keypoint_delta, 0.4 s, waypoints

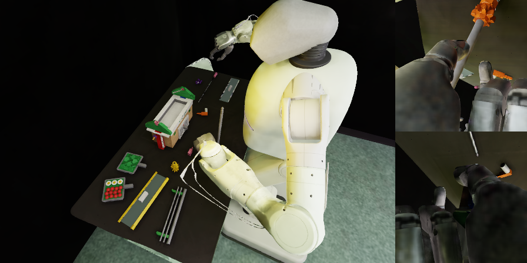R 105 646 1120, -37 93 -4, 92 38 7, 23, tips -31 -81 198, -27 -107 197, -15 -76 100, 4 -80 92, 22 -87 79. L 80 756 563, 36 87 34, -66 -2 75, 25, tips -33 87 194, -32 119 193, -12 79 98, 5 80 91, 24 86 80. Camera 863, 0 76 65, 100 0 0

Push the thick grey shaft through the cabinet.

R500500500496499500504502500l500500500 L511532508498500501505499495t500500500i500499500m500500500r500500500
